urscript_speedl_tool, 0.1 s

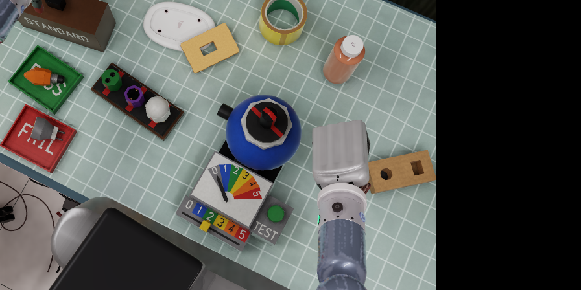R 175 829 155, -2 100 1, -2 -1 100, 71, tips -14 49 150, -28 133 148, -27 76 81, -46 83 80, -63 89 75. L -339 956 527, 3 100 -1, 31 0 95, 49, tips 14 58 145, 28 124 143, 26 80 79, 43 81 74, 61 89 69. Camera 1109, 0 98 22, 100 0 0

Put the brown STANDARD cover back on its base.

speedl(in_tool([0.000, 0.000, 0.000, 0.00, 0.00, 0.00]), a=5) # right
rq_move(61) # right
set_thumb([0.000, 0.000, 0.000]) # right
set_index([0.000, 0.000, 0.000]) # right
set_middle([0.000, 0.000, 0.000]) # right
set_ring([0.000, 0.000, 0.000]) # right
set_little([0.000, 0.000, 0.000]) # right
speedl(in_tool([0.002, 0.006, 0.022, -0.04, 0.13, 0.08]), a=5) # left
rq_move(134) # left
set_thumb([0.000, 0.000, 0.000]) # left
set_index([0.000, 0.000, 0.000]) # left
set_middle([0.000, 0.000, 0.000]) # left
set_ring([0.000, 0.000, 0.000]) # left
set_little([0.000, 0.000, 0.000]) # left
